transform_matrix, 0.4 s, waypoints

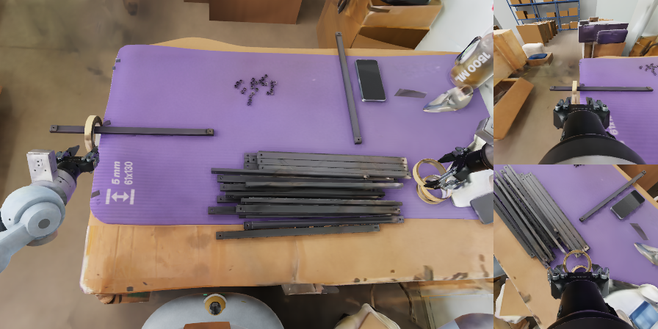R 459 -612 105, 15 14 -98, 79 -61 3, 87. L 541 330 85, 76 4 -65, 0 -100 -5, 46. Camera 161 -16 863, 39 -9 -91, -3 -100 9
right matrix: 0.596 0.790 0.146 0.459 0.779 -0.612 0.137 -0.612 0.198 0.032 -0.980 0.105; gripper: 0.087
left matrix: 0.647 0.005 0.763 0.541 -0.038 -0.999 0.039 0.330 0.762 -0.054 -0.646 0.085; gripper: 0.046

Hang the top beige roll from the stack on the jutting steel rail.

right matrix: 0.385 0.867 0.315 0.468 0.834 -0.473 0.283 -0.458 0.395 0.154 -0.906 0.120; gripper: 0.084
left matrix: 0.655 -0.171 0.736 0.522 -0.026 -0.978 -0.205 0.259 0.755 0.115 -0.645 0.115
